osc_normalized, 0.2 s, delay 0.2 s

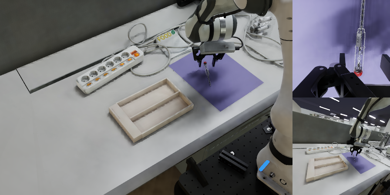R 525 -141 36, 0 0 -100, 50 86 0, 56. Camera -228 680 1115, 53 -35 -77, -56 -83 0

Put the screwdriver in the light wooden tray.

[0.000, 0.001, -0.032, 0.000, 0.000, 0.000, -0.26]
